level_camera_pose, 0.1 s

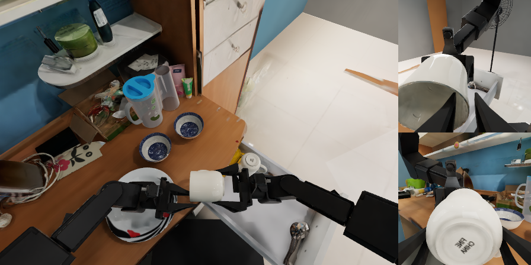R 39 512 120, -99 -17 1, 1 0 100, 80. L -24 507 84, 100 -1 -5, -5 0 -100, 24. Base. Camera 646, -1 86 50, 100 2 0
R510628280401483501501500600080 L494627271600499495495500400024 B500500500

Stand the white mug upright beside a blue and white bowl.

R510628280401483501501500600040 L494627271600499495495500400000
